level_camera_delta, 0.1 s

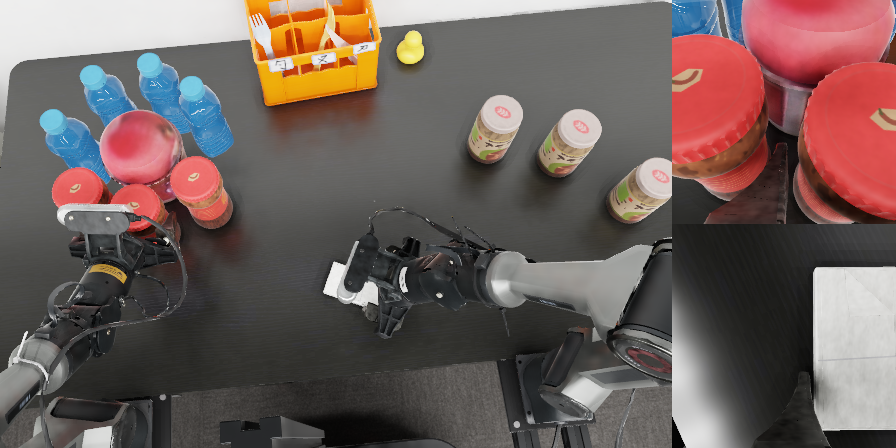R 48 876 206, -34 93 12, 33 0 94, 60. L -291 806 295, 6 59 81, 100 -1 -6, 79. Camera 895, -1 94 34, 100 1 0

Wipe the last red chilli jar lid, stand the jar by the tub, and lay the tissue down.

R506449498500500500505 L499467480496501500500
